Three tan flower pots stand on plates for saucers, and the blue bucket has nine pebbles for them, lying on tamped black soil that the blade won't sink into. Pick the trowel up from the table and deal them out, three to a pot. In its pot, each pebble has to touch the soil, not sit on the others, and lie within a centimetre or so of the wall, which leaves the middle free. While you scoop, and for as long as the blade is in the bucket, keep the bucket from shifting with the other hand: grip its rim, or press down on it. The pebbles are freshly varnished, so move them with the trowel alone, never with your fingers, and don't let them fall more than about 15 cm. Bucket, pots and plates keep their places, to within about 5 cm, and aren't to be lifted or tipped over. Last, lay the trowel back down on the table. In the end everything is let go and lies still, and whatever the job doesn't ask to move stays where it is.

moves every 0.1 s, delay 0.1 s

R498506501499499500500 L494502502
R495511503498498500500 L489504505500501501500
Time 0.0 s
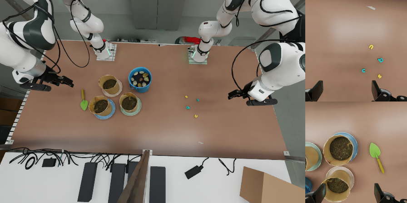C572 R369662328503600503401503512089e367596445 L630668309502600500400502496089e629600428

R489524506495496501493 L476507511499502502494
R484533510493495501493 L464510515498503504494
R484530513493495501493 L465508517498503504495
R482531519493494501493 L461507523498503505494
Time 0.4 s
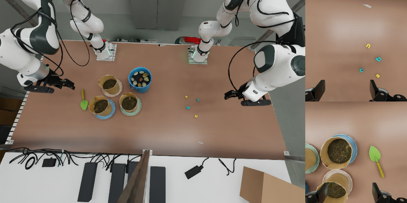C572 R366670327503600499400503509082e367596447 L625671310501600500400501499083e628600429

R481531521492494501493 L460505526498502505495
R480534522491493501493 L457506528497502506494
R484526521492494501500 L465504525497501505500
R485527521492494501493 L464505526498501505494
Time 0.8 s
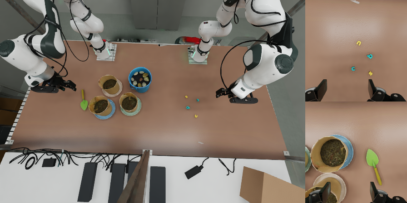C572 R361682329503600493400503503075e366594452 L613675314497600500400497504078e627598433

R485528520491494501493 L463505527498501506495
R483532520491493500494 L458507527498502506495
R486525519492495500500 L466505523498501505500
R486526519492495499493 L465505524498501505494
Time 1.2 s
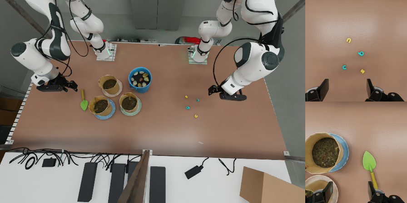C572 R356692332502599487400501497068e366593456 L603678320493600499400493507072e625596437

R487527518491494499493 L463505525498501506494
R486531518491493498493 L459506526498502506495
R489524517492495498500 L467504523498501505500
R488525517492495498494 L465504524498501505495
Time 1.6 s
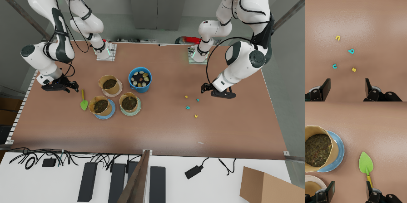C572 R351703336502598480400501491061e365593458 L592682325489599499401490511067e624595440

R488526516491495498494 L464504524498501506494
R486530516491494498494 L459505526498502506495
R489523515492495499500 L467503523498501505500
R488525513493495499500 L466504523498501505495
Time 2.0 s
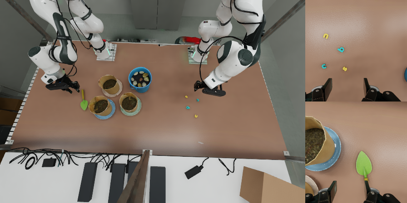C572 R347713339505596474401501486055e364593458 L581685330485599499402486515061e623595443

R489527511492495499500 L465504524498501506494
R487533510492495499500 L461505525498502506495
R489528507494496499500 L469503522498501505500
R489530507494496500495 L467503523498502505495
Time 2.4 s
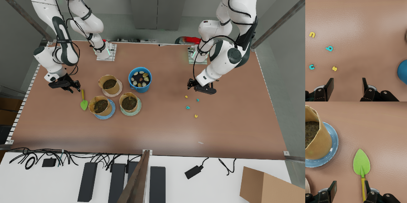C572 R343721343508594467402501481055e363593457 L570688334481598499403482518056e622594445

R489531505493495500495 L466504523499502506494
R487534505493495500495 L461505525499502506495
R488528505495496501500 L469503522499502505500
R488526504496497501500 L468503522498502505495
